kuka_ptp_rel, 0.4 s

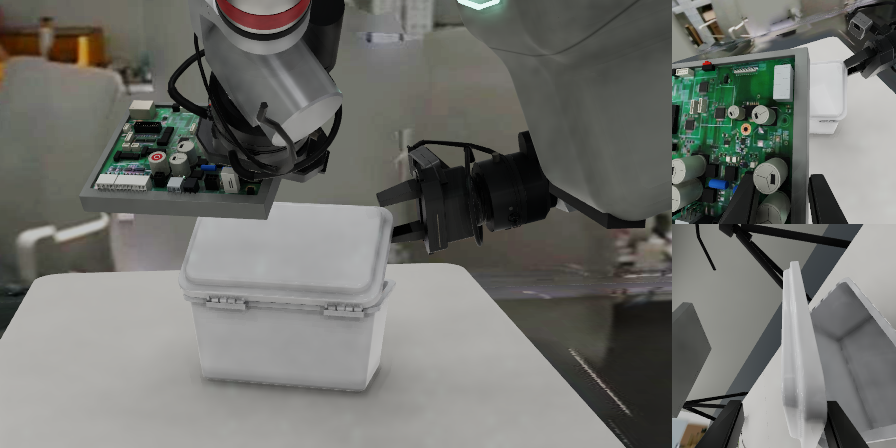R joints 53 -20 9 -103 -8 -47 -26, 84 -309 209, 97 2 -23, -18 -53 -83, 55. L joints -90 60 -97 -123 9 1 46, 249 -71 319, -7 -93 -36, -97 15 -20, 35. Camera 289 1011 492, -10 -97 -21, -99 10 0

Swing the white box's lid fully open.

R: PTP_REL {A1 5.30, A2 -6.88, A3 1.77, A4 -13.94, A5 0.84, A6 11.52, A7 -0.72}
R: GRIP(54.5)
L: GRIP(0.0)
